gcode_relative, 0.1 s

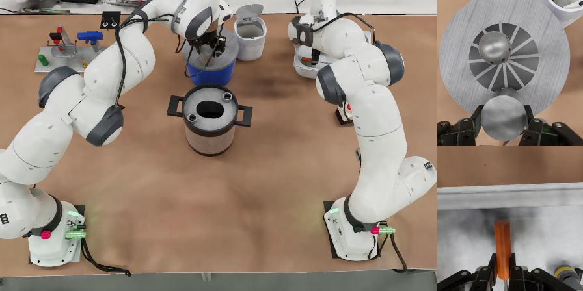R 688 -481 38, -3 -15 -99, 98 -20 0, 19. L 579 -13 226, 13 -3 -99, -23 -97 0, 55. Camera -288 -23 1250, 42 -2 -91, -2 -100 2

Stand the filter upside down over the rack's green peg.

T1 G91 G1 X0.0 Y-0.1 Z-6.0 A-1.5 B0.4 C0.0 S0.0
T2 G91 G1 X0.0 Y0.0 Z0.0 A0.0 B0.0 C0.0 S14.9
